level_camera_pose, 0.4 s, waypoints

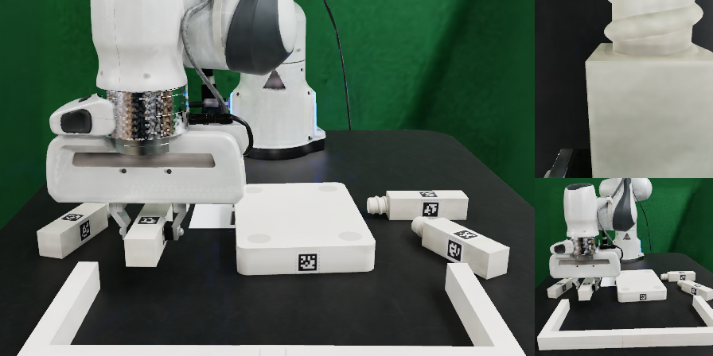R -123 267 637, 0 100 0, 100 0 -3, 30. Camera 315, 0 31 95, 100 0 0
R469567409500600500600500497030

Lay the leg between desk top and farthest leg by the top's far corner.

R469568409500600500600500496000
